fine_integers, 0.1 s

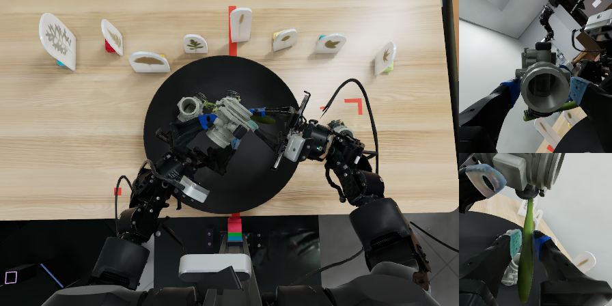R 293 -37 191, 37 93 6, 81 -36 46, 13. L 262 10 253, 49 -75 44, -38 -64 -66, 59. Camera 146 1 850, 12 1 -99, -2 -100 -1
29331,-3694,19130,-12467,-13816,-18587,1335,26183,978,25317,9761,-12579,25592,5889

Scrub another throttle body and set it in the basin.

29198,-4003,18912,-12402,-13602,-18773,0,26176,978,25325,9766,-12584,25596,1804
